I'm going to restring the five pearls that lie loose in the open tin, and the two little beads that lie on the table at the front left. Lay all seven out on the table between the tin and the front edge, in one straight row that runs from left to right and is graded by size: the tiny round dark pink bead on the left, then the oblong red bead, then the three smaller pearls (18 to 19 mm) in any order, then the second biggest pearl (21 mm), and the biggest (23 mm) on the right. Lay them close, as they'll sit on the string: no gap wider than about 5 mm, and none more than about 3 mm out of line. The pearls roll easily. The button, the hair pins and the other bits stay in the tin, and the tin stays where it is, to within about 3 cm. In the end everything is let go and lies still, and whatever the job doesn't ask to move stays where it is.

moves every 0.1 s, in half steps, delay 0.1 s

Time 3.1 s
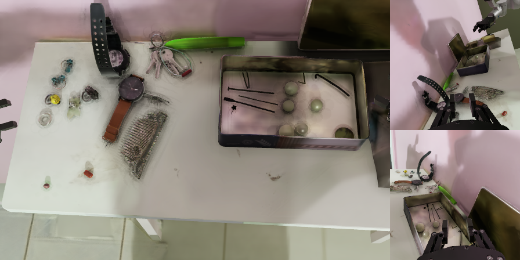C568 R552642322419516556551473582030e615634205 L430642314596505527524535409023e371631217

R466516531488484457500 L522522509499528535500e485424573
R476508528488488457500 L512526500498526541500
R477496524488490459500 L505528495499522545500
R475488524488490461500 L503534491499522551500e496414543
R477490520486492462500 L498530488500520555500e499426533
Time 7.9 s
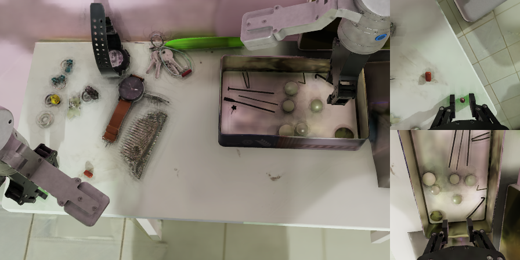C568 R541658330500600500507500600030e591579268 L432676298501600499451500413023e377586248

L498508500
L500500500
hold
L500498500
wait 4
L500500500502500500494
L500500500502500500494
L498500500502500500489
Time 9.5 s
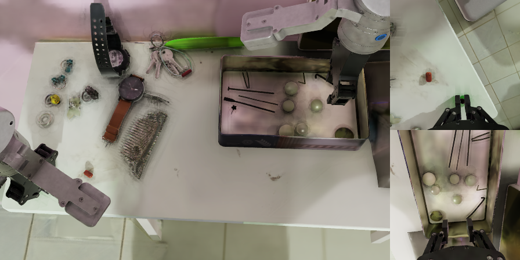C568 R541658330500600500507500600030e591579268 L432676298500600500451500413006e377585248

L500500500500500500495
L500500500500500500504
hold
L506478501
L512456500
L557458500
L597474498
L616490493
L620498490
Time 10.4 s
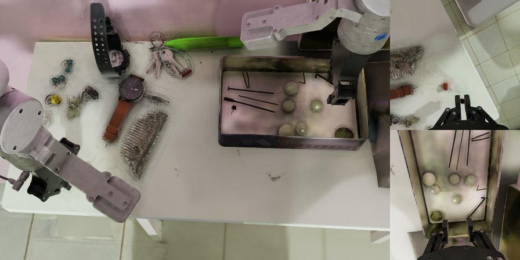C568 R541658330500600500507500600030e591579268 L445669298501600500452500412006e383581255

L622500490
L622500492
L624502492
L624502490
L624502490
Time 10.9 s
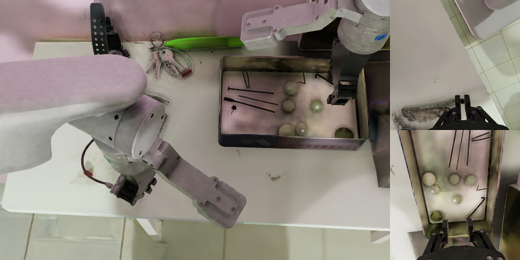C568 R541658330500600500507500600030e591579268 L475669296500600500452500412006e404578273

L624500490
L616502491
L606502490
L574510493e573500513
L547514493e550498507
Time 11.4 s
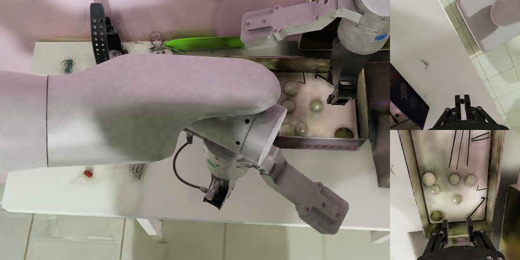C568 R541658330500600500507500600030e591579268 L503669294500600500451500413007e428580283

L520520499
L512524498
L506518497
L504508497
hold
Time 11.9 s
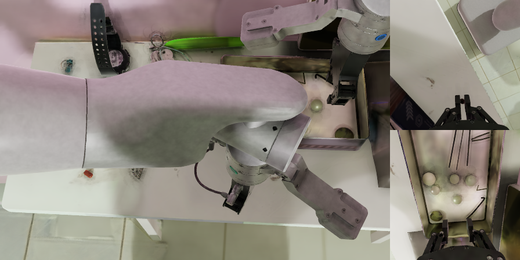C568 R541658330500600500507500600030e591579268 L507673294500600500451500413007e434581285

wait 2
L500506500
L500510500
L500510500
L500510500
L500508500
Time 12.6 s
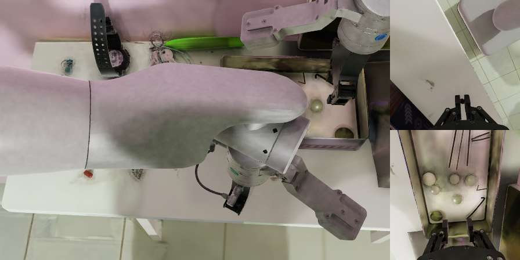C568 R541658330500600500507500600030e591579268 L508675294500600500451500413007e434582285

L500506498
L500502500500500500514
L500500500500500500512
L500500498500500500509
hold
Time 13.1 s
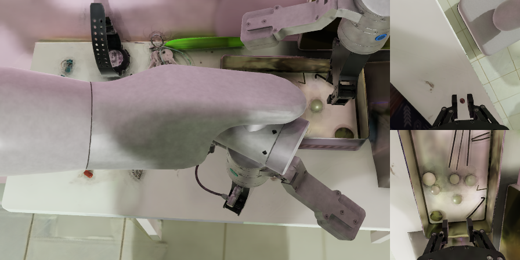C568 R541658330500600500507500600030e591579268 L508676294500600500451500413017e434582285

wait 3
L500476500
L498452500
L457446510497502494500
L417458514495506491500
L386478523494504489500
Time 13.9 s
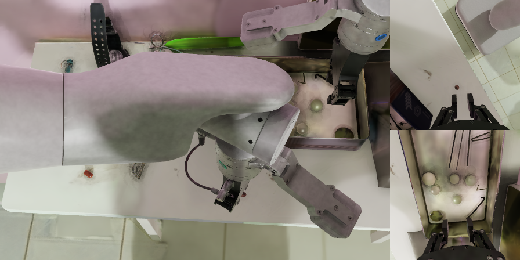C568 R541658330500600500507500600030e591579268 L502668294503600498449499414017e427579282

L380492520492506487500
L375498519492506487500
L377498518492504487500
L377498518490504487500
L378500520492504487500
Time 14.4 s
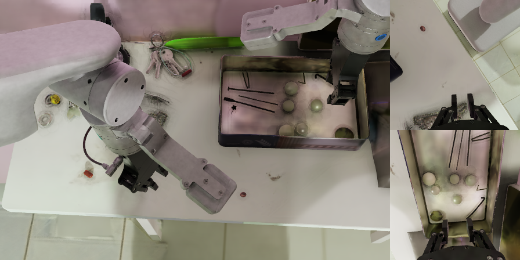C568 R541658330500600500507500600030e591579268 L473666298514599490443499418017e398580270

L388502521494502489500
L397502517495502491500
L433514512497500494500e475500469
L463524510e494492487
L482516503
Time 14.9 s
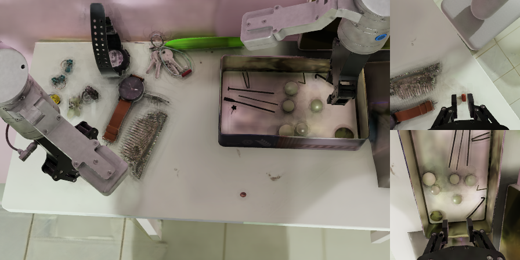C568 R541658330500600500507500600030e591579268 L450669302521597485440500420017e383584258

L492504501
L498500502
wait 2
L498506502500496500500
L498516500500492500500
L498522498498490500500
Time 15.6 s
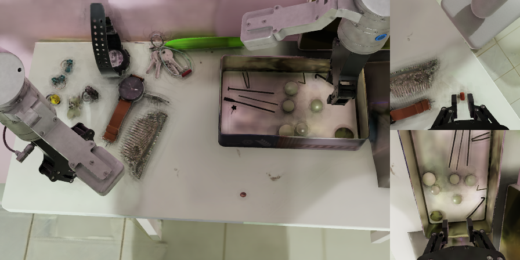C568 R541658330500600500507500600030e591579268 L449671303521597485442501419017e383584257

L500524498498492500500
L500518498
L500514498
L500510498500500500494
L500506498500500500494
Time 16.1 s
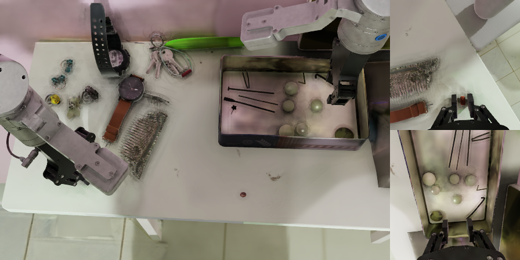C568 R541658330500600500507500600030e591579268 L448675303522597486445500416017e383585258

L500502498500500500491e504492501
L500502498500500500492e504492501
L502500500500502500494
L502500500500500500495
L500500500500500500495
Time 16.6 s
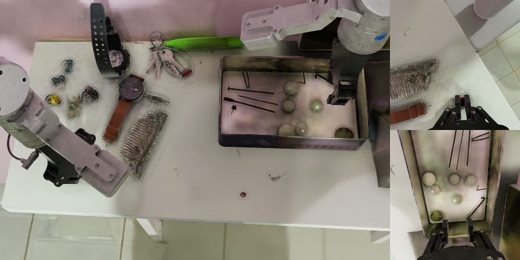C568 R541658330500600500507500600030e591579268 L448675302522597486445500416007e383584258

L500500500500500500495
L500500500500500500504
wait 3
L506480499
L512460498500496500500
L550462495500488500500
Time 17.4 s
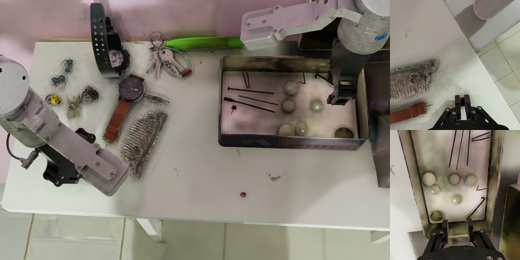C568 R541658330500600500507500600030e591579268 L449673302522597486446500416007e384583258

L583474490500480500500
L603488485500478500500
L607498482500474500500
L608502480500472500500
L608502480500472500500e546526554
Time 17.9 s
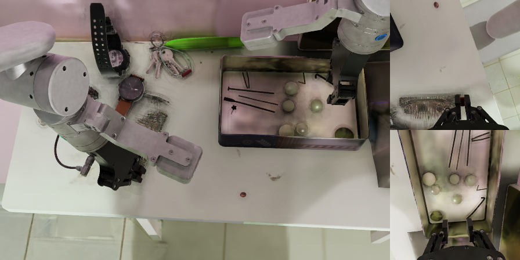C568 R541658330500600500507500600030e591579268 L471668300525596491466500406007e392580265

L608502480500472500500e551540557
L614502475498474498500
L600502477498480500500
L586502483500486500500
L559504489500492498500
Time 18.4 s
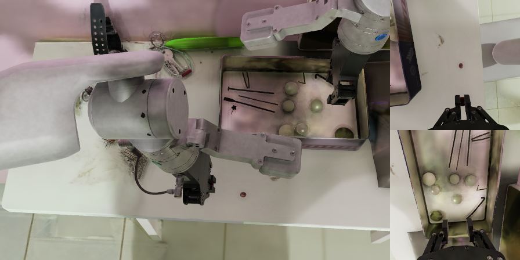C568 R541658330500600500507500600030e591579268 L497669296525597498490500400007e406587278

L539506492500496498500e535496515
L524512496e527482506
L516516500
L508510501
L502504500e506494501
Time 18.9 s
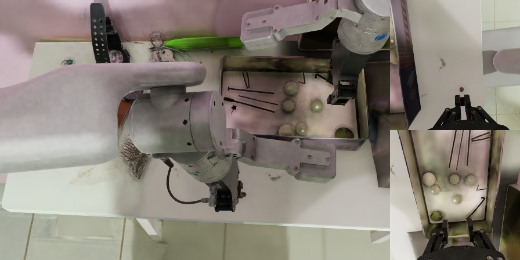C568 R541658330500600500507500600030e591579268 L505671294526596499493501400007e413588282

hold
hold
hold
hold
L512500500
L522500499
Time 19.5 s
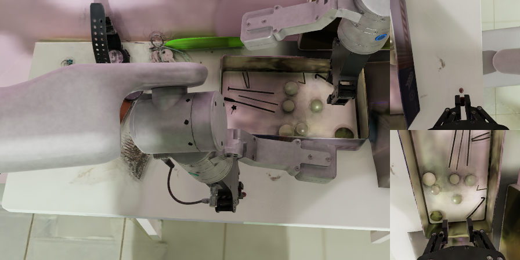C568 R541658330500600500507500600030e591579268 L506671294526596499493500400007e414587282

L528502496
Re487472496 L526504496e535470503
Re483466494 L518508497e532462499
R505496505 L505512507
L501514504
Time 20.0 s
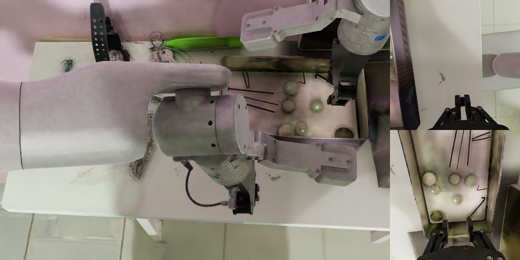C568 R541658330500600500506500600030e589575267 L511672294527596498493500400007e420584283

L500514500e514484498
Re483470494 L500512500e514478496
Re481466493 L496508503
R505494503 L498504502
hold
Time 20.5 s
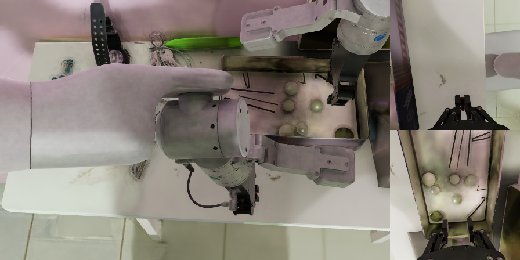C568 R541658330500600500506500600030e587572267 L511675294526596499493500400007e422581283

L500502498498500500514e510484497
L500502498498500500511e510484497
L498500502500500502508
hold
hold
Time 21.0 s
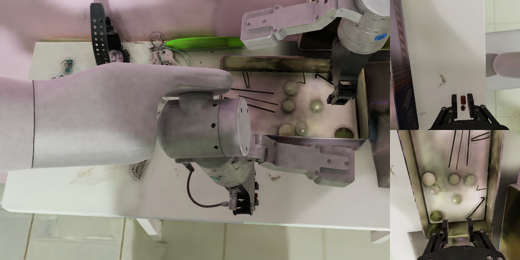C568 R541658330500600500507500600030e587572267 L511675294526597498493500400017e423579282

hold
L498480500
L498458500
L479432505504508501500
Re491488497 L456420506505518503500
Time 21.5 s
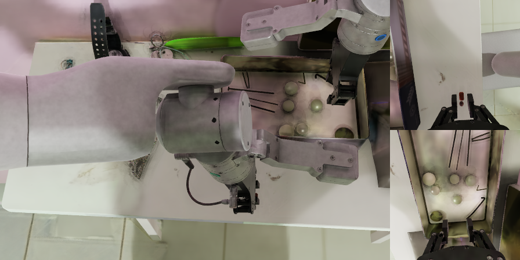C568 R541658330500600500507500600030e587571267 L510670293525597497492499400017e422576280

Re491488497 L425442511507530507500
R502498502 L401474513507538509500
L388494511508544511500
L388496511508546511500
L390498508508546513500e438500465
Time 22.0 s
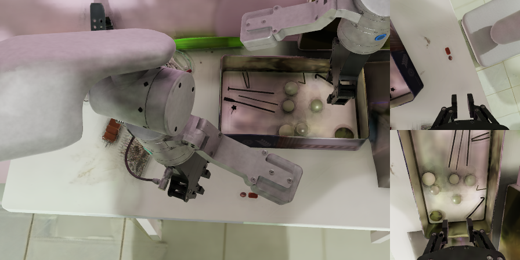C568 R541658330500600500506500600030e586570267 L489661295517598496458503409017e411566270

L392498510508546513500e438508465
R493508505500488500500 L394500506506546511500
R485514508500476500500 L390500508506544511500
R489526506500468500500 L394498508505538509500
R494536503500462500500 L398498507505534507500
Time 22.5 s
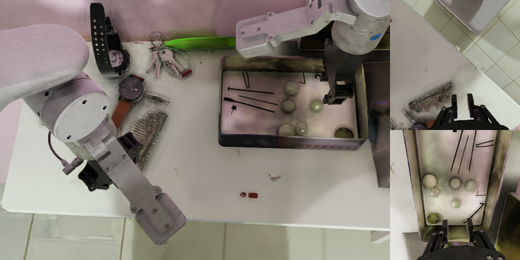C568 R539659331499600500495500600030e585571268 L461661298504600498424502435017e397566261

R500538500500468498500 L422498504503524506500e448526463
R499534496498474498500 L444500502501514504500e462524473
R499520496498486500500 L476500500500506500500
R500508498 L492500499
hold
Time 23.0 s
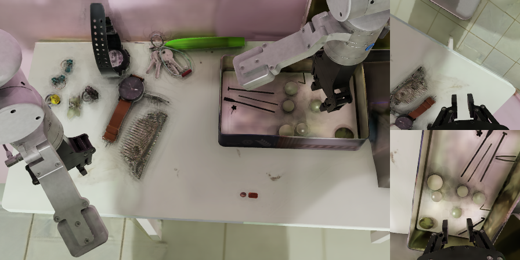C568 R539666331500600500473500596030e584573270 L447661299500600499414500448017e388570253

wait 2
R502508500
R502516500
R502522500
R502526500
R502526498
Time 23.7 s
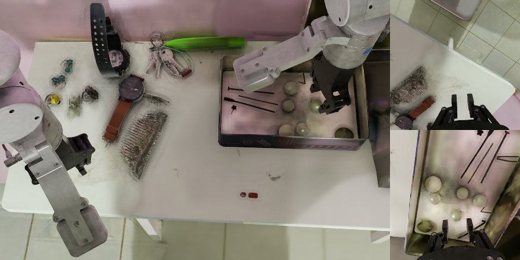C568 R539669331499600500473500596030e584574270 L446661299500600499415500448017e387570253

R502524498
R500518498
R502514500
R500510500
R500506500e507512503
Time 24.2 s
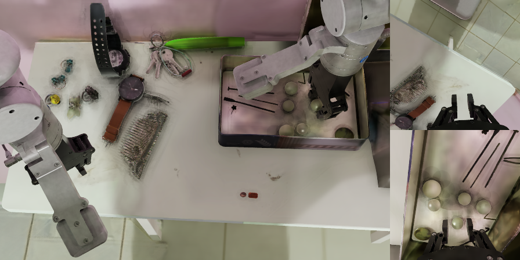C568 R539673331499600500473500596030e584576271 L446661299500600499415500448017e387570253

Re506510501
hold
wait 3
R500502500
R500504500
R500506500
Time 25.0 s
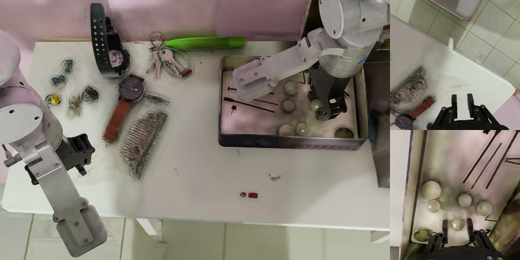C568 R539674331500600500473500596030e585578272 L446661299500600499415500448017e387570253

R500506502
R502506500
R502504502
R500506500
R500508500
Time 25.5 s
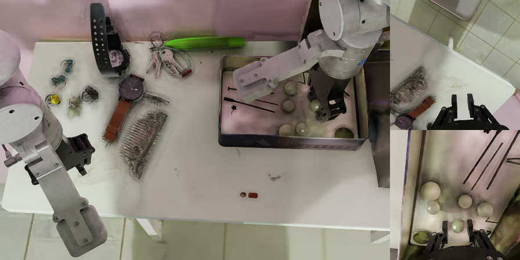C568 R539675331499600500473500596030e585578272 L446661299500600499415500448017e387570253

R500508500
R500500500
hold
R500498500
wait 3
R500496500
R500492500
R500496500500500500472
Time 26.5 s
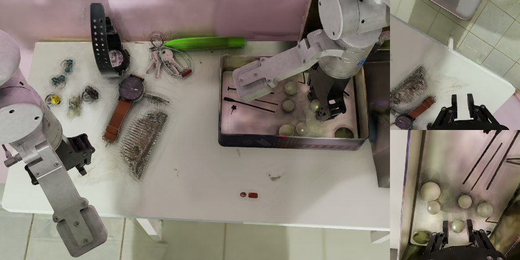C568 R539675331500600500473500596029e585578272 L446661299500600499415500448017e387570253

R500500500500500500472
R500502500500500500483
R500502500500500500484
R500502500500500500484
R500502498500500500484
R500480498
R500460500
R495426495
